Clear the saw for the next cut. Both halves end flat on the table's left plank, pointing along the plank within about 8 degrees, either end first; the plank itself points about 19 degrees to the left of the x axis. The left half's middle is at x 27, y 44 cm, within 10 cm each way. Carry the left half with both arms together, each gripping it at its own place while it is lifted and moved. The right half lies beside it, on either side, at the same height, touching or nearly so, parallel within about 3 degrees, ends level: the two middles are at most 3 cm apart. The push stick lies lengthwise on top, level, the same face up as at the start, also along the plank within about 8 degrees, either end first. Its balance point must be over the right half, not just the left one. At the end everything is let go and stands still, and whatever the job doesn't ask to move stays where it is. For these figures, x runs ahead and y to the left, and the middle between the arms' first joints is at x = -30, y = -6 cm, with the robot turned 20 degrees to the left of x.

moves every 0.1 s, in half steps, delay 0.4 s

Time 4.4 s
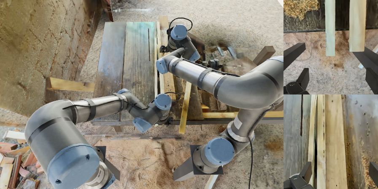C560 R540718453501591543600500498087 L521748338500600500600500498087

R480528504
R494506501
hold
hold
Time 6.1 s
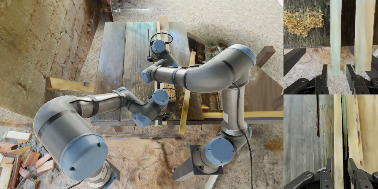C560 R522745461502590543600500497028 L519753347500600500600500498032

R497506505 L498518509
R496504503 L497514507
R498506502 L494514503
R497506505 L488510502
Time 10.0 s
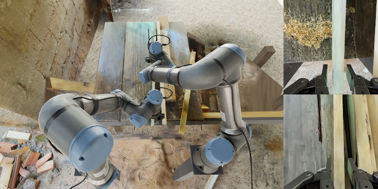C560 R519753466503591542600500495028 L513759351500600500600500495032

R500508502
R500506502
R500506502
R500504502
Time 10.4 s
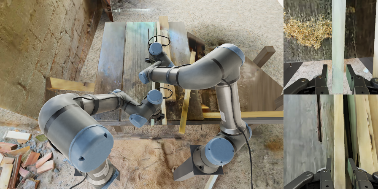C560 R519754466503591542600500495028 L513759351500600500600500495032

R498506502
R500504502
R500506502
R500504500
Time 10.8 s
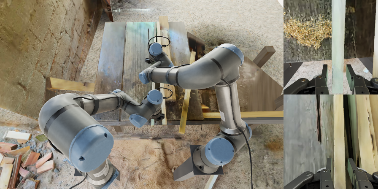C560 R519756466503591542600500495028 L513759351500600500600500495032

R500506500
R500506500
R500508500
R500506500
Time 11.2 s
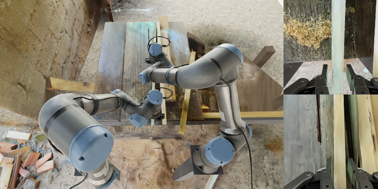C560 R519757467503590542600500495028 L513759351500600500600500495032

hold
hold
hold
hold
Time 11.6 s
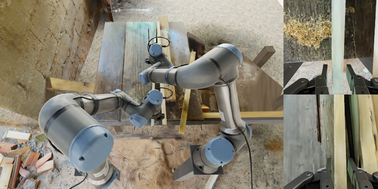C560 R519757467503590543600500495028 L513759351500600500600500495032

R500500500500500500472 L500500500500500500468
R500500500498500500472 L500500500500500500468
R500500500498500500473 L500500500500500500470
R500500500500500500482 L500500500500500500482
R500500500500500500482 L500500500500500500482
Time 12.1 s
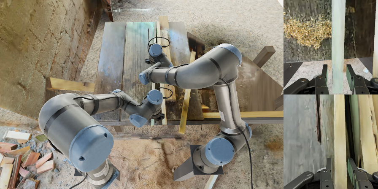C560 R519758467503590543600500495028 L513759351500600500600500495031

R500500500500500500482 L500500500500500500482
hold
hold
hold
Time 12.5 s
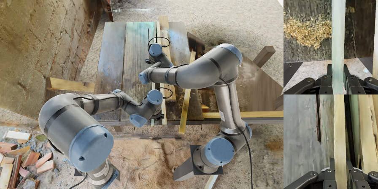C560 R519758467502591542600500495018 L513759351500600500600500495018

hold
R500488500 L500488500
R500476500 L500476500
R500466502 L500464502
R500462502 L500464502
R500460502 L500464502
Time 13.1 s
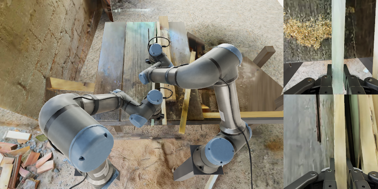C560 R519758467502591542600500495018 L513759351499600500600501495018

R500462502 L500468502
R498474502 L500478502
R498486502 L500490502
R498494502
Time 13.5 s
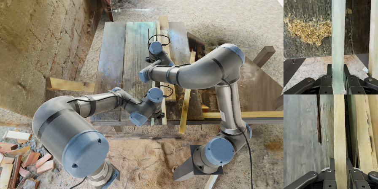C560 R519752467503591541600499495018 L513753350499600500600501495018

R498494502
R498494502
R498496500
R500496500
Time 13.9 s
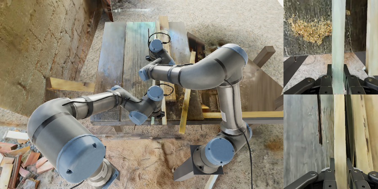C560 R519750467503591541600500495018 L513750351499600500600501495018

hold
hold
hold
hold
R490496500 L490494500
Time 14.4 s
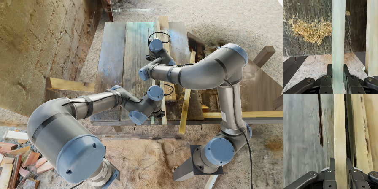C560 R519749467502591542600500495018 L513750351500600500600500495018

R480490502 L480490500
R470484502 L472484501
R470484502 L472486501
R470484502 L474484501
R470484502 L474486501
R470486502 L474486501
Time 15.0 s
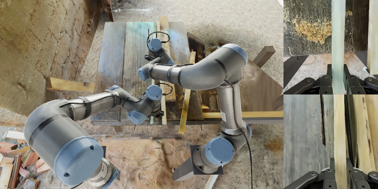C560 R516747467502591542600500495018 L510748351500600500600500495018

R470492502500498500490 L471492499
R467500500 L471496499500498500490
R465504500 L469500500
R466504502 L470502502
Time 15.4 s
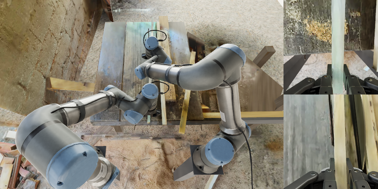C560 R511744467502591542600500495018 L506746351500600500600500495018

R466504502 L470502502
R466504502 L470502502
R465504500500498500490 L469500500
R476504501 L478500500
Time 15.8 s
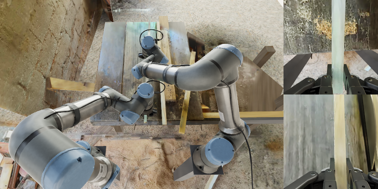C560 R506743468502591542600500495018 L501745351500600500600500496018

R476504501 L478502500
R472504503 L476502501500498500490
R464504503 L470502502
R466504502 L472500501
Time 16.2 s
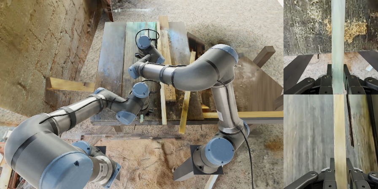C560 R500744468502591542600500496018 L496745352500600500600500496018

R468502502 L471502499
R465504500500498500490 L469500500
R466504502 L469502500
R476504501 L478502500
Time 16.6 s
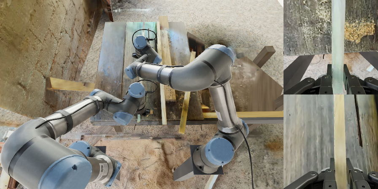C560 R494744468501591542600500496018 L491745352500600500600500497018

R476504501 L480502500500498500490
R474504501 L476500501
R464504503 L470500502
R466504502500498498490 L470502502
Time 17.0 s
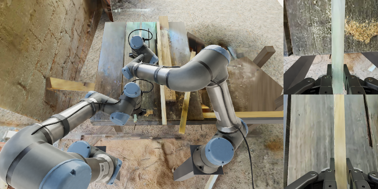C560 R489744468501590543600500497018 L486745352500600500600500497018

R466504502 L471502499
R465504500 L469502500
R466504502 L469500500498498500490
R476504501 L478502500
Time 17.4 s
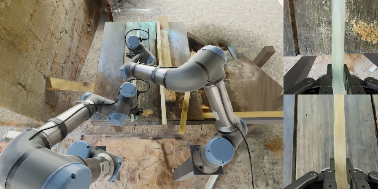C560 R484743469501590543600500497018 L481745353500600500600500498018

R476504501 L480502500
R474504501 L476502501
R466504502498498500490 L469500500
R466504502 L469500500
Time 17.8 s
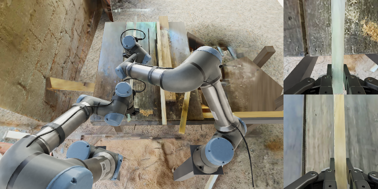C560 R478743469501590543600500498018 L476745353500600500600500499018

R465504500 L471502499
R466504502 L469504500
R466504502 L469502500500498500490
R476504501 L478502500
